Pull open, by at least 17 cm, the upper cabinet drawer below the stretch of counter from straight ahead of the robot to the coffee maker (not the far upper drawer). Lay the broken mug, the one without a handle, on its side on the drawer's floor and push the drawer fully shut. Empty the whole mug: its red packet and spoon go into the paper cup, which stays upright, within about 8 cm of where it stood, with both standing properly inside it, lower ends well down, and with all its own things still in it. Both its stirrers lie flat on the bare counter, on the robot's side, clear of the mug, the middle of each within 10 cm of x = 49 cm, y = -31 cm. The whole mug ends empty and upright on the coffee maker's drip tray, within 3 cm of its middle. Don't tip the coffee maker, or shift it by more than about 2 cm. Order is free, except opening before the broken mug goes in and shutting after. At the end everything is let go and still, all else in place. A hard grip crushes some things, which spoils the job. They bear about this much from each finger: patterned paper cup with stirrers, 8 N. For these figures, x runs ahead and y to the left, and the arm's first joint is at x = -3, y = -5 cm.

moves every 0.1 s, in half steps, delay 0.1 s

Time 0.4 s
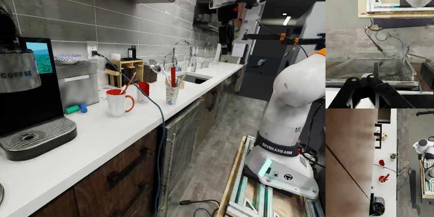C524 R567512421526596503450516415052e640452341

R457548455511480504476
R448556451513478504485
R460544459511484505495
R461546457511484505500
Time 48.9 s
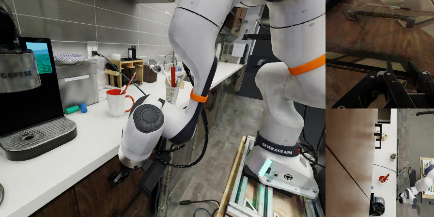C524 R477620357478591536449521416029e549466353

R486514506
R486514504
R486514504
R491512503
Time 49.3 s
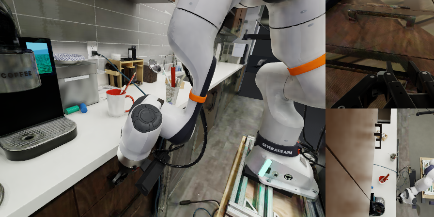C524 R476621357479591536448520417029e548467353

R491508503
R491502503
R492496506
R492494506
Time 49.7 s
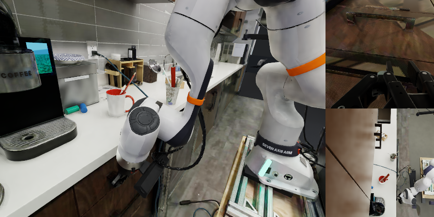C524 R476623357479591535448520417029e547468353

R492492506
R493490504
R493490504
R494488505
R494488505
R494488505
R514468496501502502526
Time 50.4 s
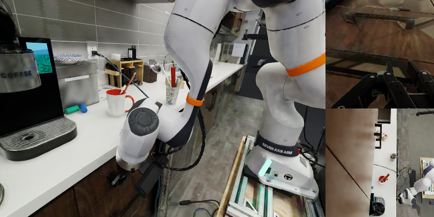C524 R476624357479591535448520417029e547468353

R533448489501502502526
R541412509498510508523
R551378532492520512513
R560354556489528515505
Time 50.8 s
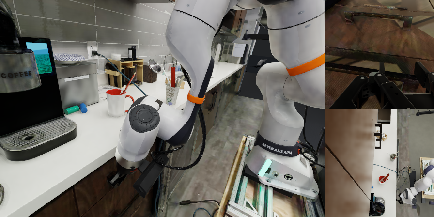C524 R475618357478591534447518417055e551464355

R557378551492524512500
R568380552488526513500
R577384549486528512500
R578378551481530513500
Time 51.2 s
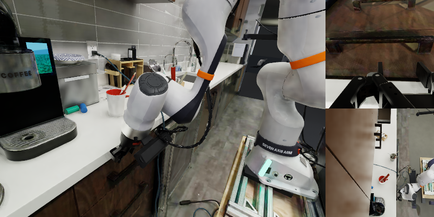C524 R476599369474591533434508425054e565452364

R577370557478532516500
R569362563478532518500
R557356572479534521500
R555358571479534521500
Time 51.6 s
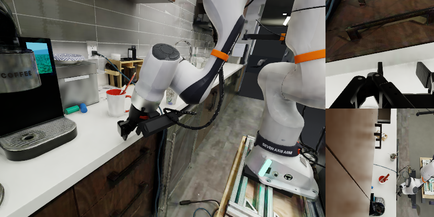C524 R478582380470591530424496436054e579445370

R561370561478532518500
R563380555476532518500
R559388554476532516500
R557392553476534516500
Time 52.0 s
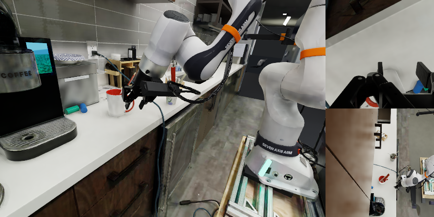C524 R478558396463589526414478453054e600441375

R549396553476534516500
R542400553474534517500
R533404556474534517500
R522406559474534517500
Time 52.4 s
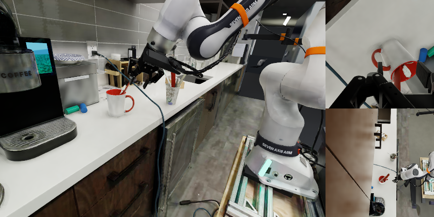C524 R479542408458587524411466470054e612441378

R511408560474536517500
R503412559471536518500
R507446531478524510500
R514482502484514504500
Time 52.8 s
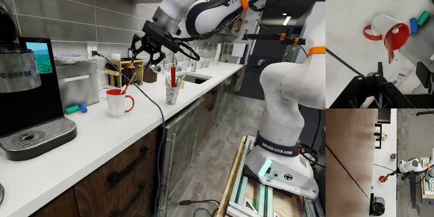C524 R477525422451584524413452490054e618442379

R517510478489504496500
R521524467491502495500
R521524467492502493500
R521524467492500493500
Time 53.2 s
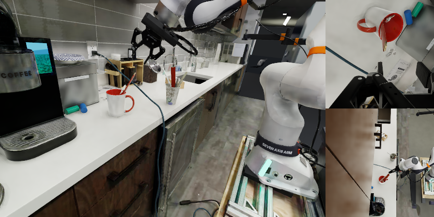C524 R478524423451584524413452492054e619442380

R517520465493500496500
R513514471494500498500
R510506480
R509500492
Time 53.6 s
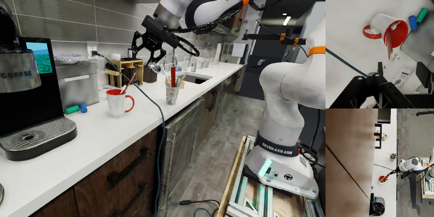C524 R479527419453586521412454493054e620442380

R504498499
hold
hold
R499502504
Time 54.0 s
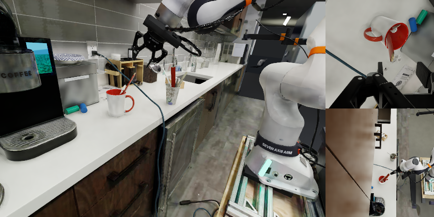C524 R480526419453586521412453494054e621442380

R497502503
R497502503
R497500503
R497500503
R498500501
R498500501
R488526507500506500500
R479546512500510500500
R475552513500510500500
R470554516501506502500
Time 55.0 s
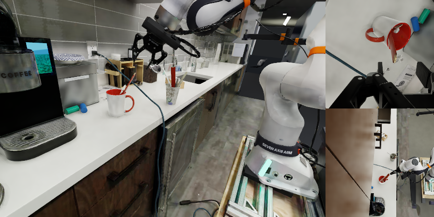C524 R479530419455587521411454497054e618442380

R469548520
R470540522
R477528520
R478520518
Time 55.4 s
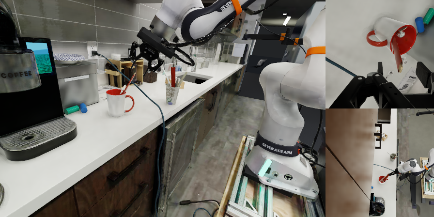C524 R477538420455587522411455498054e612441380

R478514516
R478514518
R476514518
R476516518
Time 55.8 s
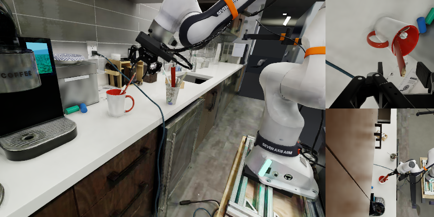C524 R476540420455587522411454498054e609441380

R474516517
R476512516
R479506512
R482500511
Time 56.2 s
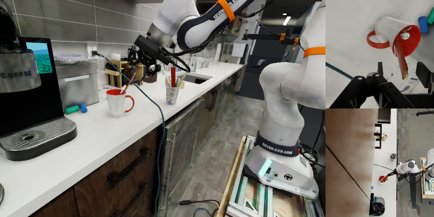C524 R475542421455587523411455497054e606441379

R483498509
R484496510
R484498510
R487500509
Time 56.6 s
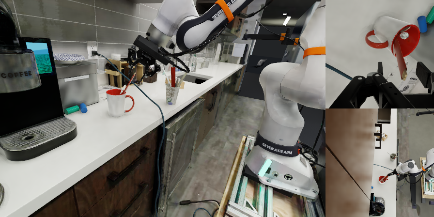C524 R474542422454586523411454498054e605441379

R491502508
R496502505
hold
hold
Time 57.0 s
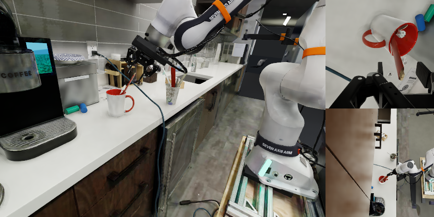C524 R472542423454586523412453499054e603441379

hold
R502498499
R503498497
R501498496
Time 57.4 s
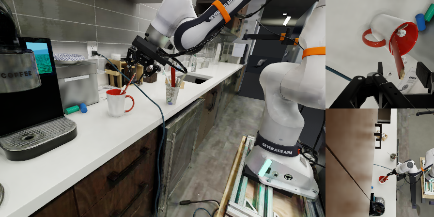C524 R472542423454586523412453498054e603441379

R501498496
hold
hold
hold
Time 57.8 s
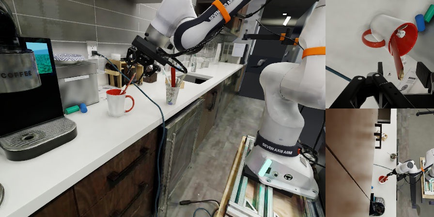C524 R472542423454586523412453498054e603441379

hold
R502498499500500500460
R502498499500500500460
R502498499500500500460
R502498499500500500460
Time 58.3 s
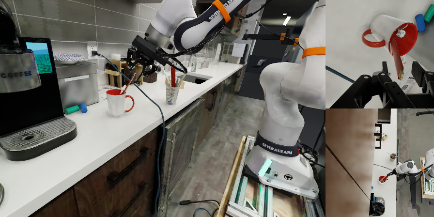C524 R472542423454586523412453498027e603441379

R502498499500500500468
R502498499500500500478
R504500499500500500487
R504500499501500498495
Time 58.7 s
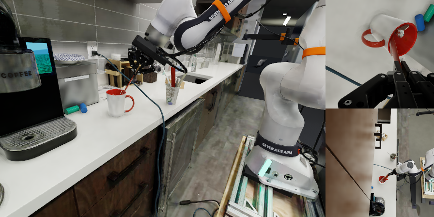C524 R472542423453585523412453498006e603441379

R504502499501500498495
R504502499501500498495
R504502499
R504502499
R504502499
R504502501
R510480501
R518460501
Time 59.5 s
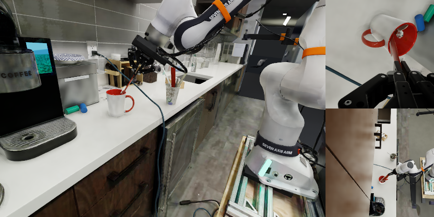C524 R472541423454586523412453498006e605441379

R533420502
R543386503
R549362503
R554350502
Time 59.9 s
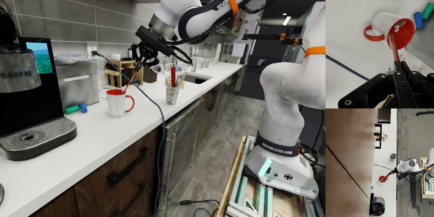C524 R478529423455586524411454498006e615442379

R558354503
R560364504498502499495
R568402510497504497495
R572434516496506493495
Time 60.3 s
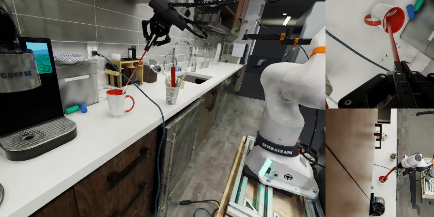C524 R488508424456586525411454499006e632445378

R575460523495508490495
R575470527493508489495
R573472529493510489495
R573470529493510489495
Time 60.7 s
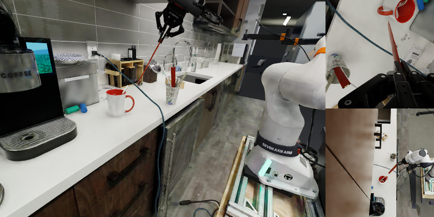C524 R502503429462589527408460504006e641448376

R547476519494506492495
R545476522494506492495
R548476527494506492495
R558472537495508490495
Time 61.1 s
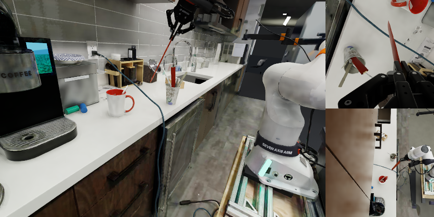C524 R513500433468591528407465508006e647451373

R538476526496506493495
R539472531494506492495
R543472536494506492495
R550470547495508490495
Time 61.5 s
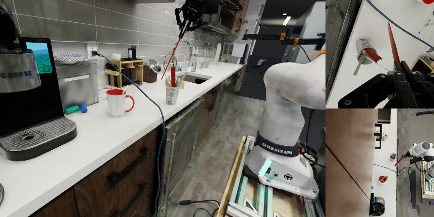C524 R523496438474592528405470513006e649452371

R532476537494506492495
R533474544494506492495
R535474549494508492495
R544472562493508489495
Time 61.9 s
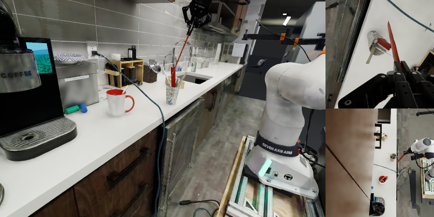C524 R532493443480594529405475517006e650452369

R528478552494506492495
R520478563494506492495
R515478574495508490495
R516478584495508488495
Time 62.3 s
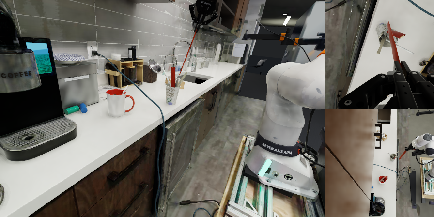C524 R541489451486595528405479522006e649451368

R504482575497506489495
R497484572497506491495
R492486567499506491495
R491488564499504491495
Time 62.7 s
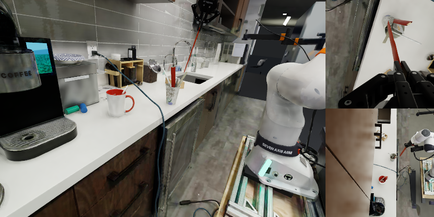C524 R544487457489596527405482525006e645449369

R490488560499504491495
R489490555498504493495
R487492550500504494495
R486492546500502494495
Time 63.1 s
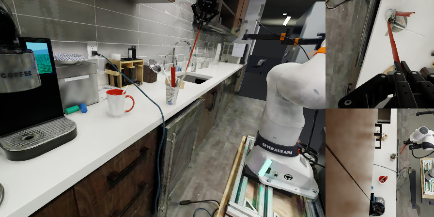C524 R545485463492596527405485527006e641448370

R487494542
R487494542499502496495
R489494543
R486494538
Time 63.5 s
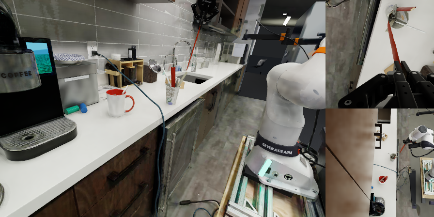C524 R546485466494596527405486528006e639447371

R484496531
R482498526
R480498523
R481500521
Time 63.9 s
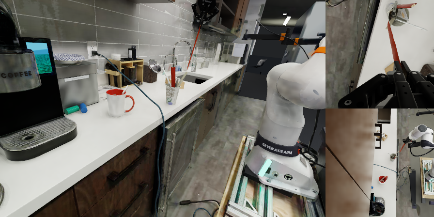C524 R546484467494596527405486528006e638446371

R481500521
R482500517
R484500512
R486500506
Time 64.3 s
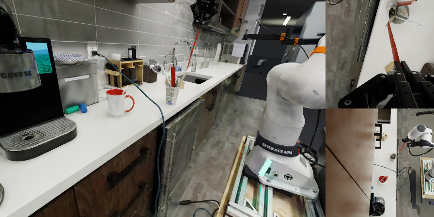C524 R545484469496596527405488528006e635445372

R489500501
R495500496
R497498495
R499500496
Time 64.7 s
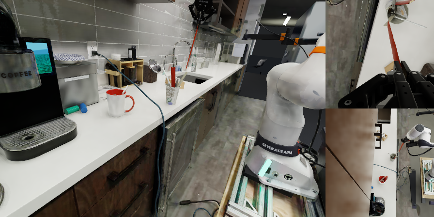C524 R543484470496596527405488528006e634445373

R501500496
R501500496
R501500496
R501500496
R501502496
R501504496
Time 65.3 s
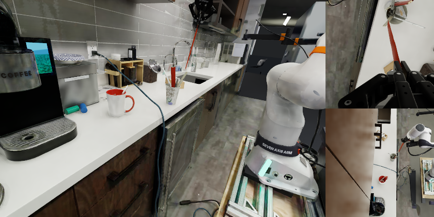C524 R543484470495596527405487528006e634445373

R501506498
R501506498
R501504498
hold
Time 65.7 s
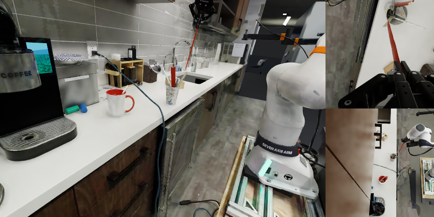C524 R544484469495596526405487528006e635445373

hold
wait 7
R480512502
R459524504500504500495
R458540506
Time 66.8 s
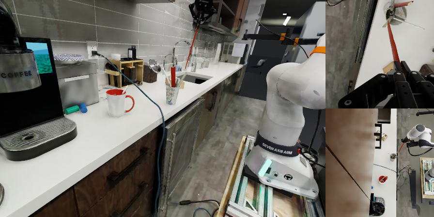C524 R542485469494596527405486527006e634445373

R464550508
R477556507
R487558509
R495554509
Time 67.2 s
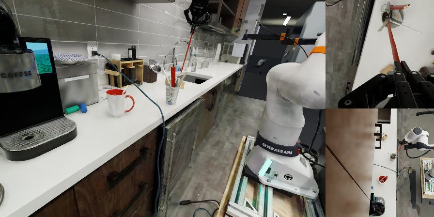C524 R538492469494596527405487527006e633444374

R499548510
R501540511
R503526509
R503522509
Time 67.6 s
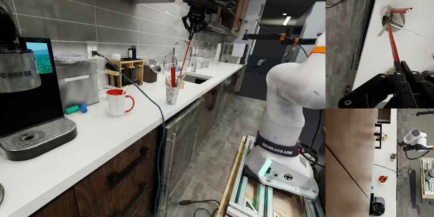C524 R537499469494596526405487527006e633444374

R505520512
R505520512
R507522512501506498495
R507522512501506496495
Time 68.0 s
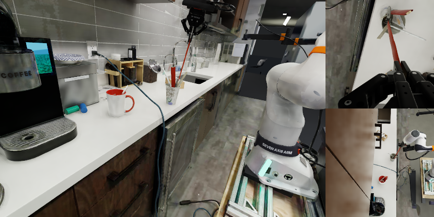C524 R536502469493596526405486527006e633444374

R507520512503506497495
R506514514503506497495
R508510515503506497495
R508504515503506497495
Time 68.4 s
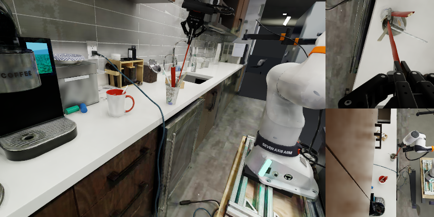C524 R536503469493596525405486527006e633444374

R508504515503506497495
R508502515503506497495
R508502515503506497495
R506502514
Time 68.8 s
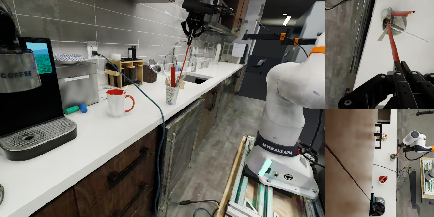C524 R537503470494596526405486528006e632444374

R503502509
R500500506
hold
R499496502
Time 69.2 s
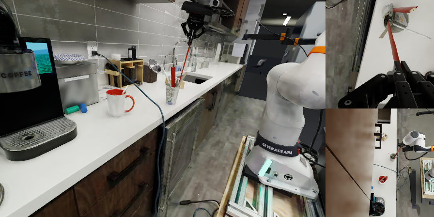C524 R537504471495596527405487529006e632444374

R500494500
R500494500
R500494500
hold
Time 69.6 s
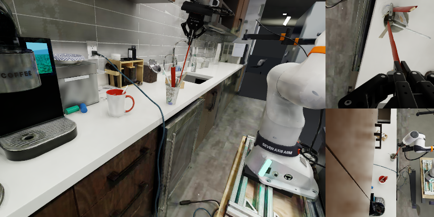C524 R537504471495596527405487529006e631444374

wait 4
R501502496
R502504494
R502506492
R503508490
R503508490
R505508491
R505508491
R505510491
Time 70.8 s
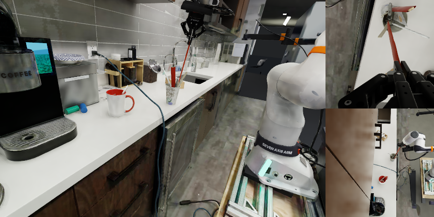C524 R537504471495596527405487529006e631444374

R504508493
R504506493
R504502495
R501498496
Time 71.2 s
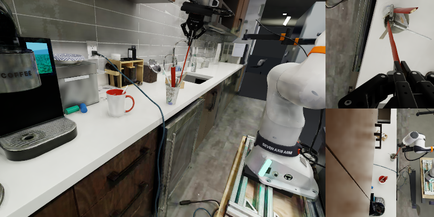C524 R537505470496596527405488529006e631444373

R501498498
R501496498
hold
hold
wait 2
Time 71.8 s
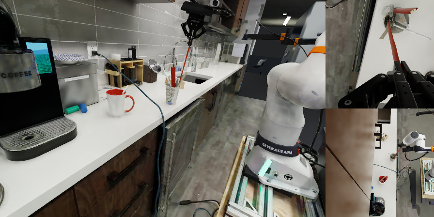C524 R537504470495596527405487529006e632444373

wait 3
R498508499
R498514501
R497520503
R496522505
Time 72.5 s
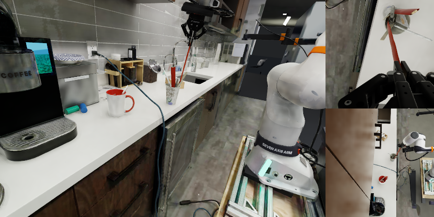C524 R538506469496596526405488529006e632444373

R495524509
R493526510
R491526514
R493526517
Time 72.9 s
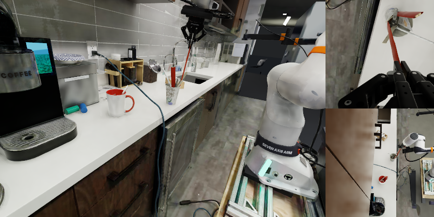C524 R538509469497596526405489529006e632444373

R493522517
R493528515
R493534515
R493536515
